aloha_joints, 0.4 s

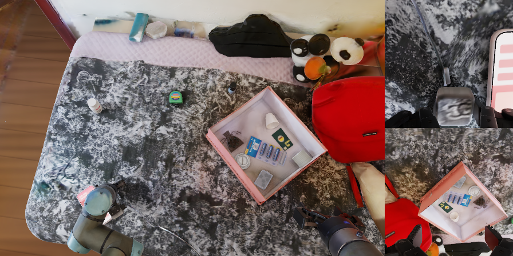R joints 44 -127 111 -95 -71 -41, 370 -314 420, 46 0 -89, 1 100 1, 88. L joints 74 -91 150 -158 -78 -56, 369 341 22, 19 17 -97, -66 75 0, 51. Camera 300 6 1214, 29 4 -96, 13 -99 0
[1.285, -1.592, 2.617, -2.751, -1.358, -0.980, 0.58, 0.765, -2.217, 1.939, -1.655, -1.235, -0.719, 1.00]

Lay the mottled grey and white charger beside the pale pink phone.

[1.286, -1.606, 2.618, -2.740, -1.359, -0.970, 0.73, 0.765, -2.217, 1.939, -1.655, -1.235, -0.719, 1.00]
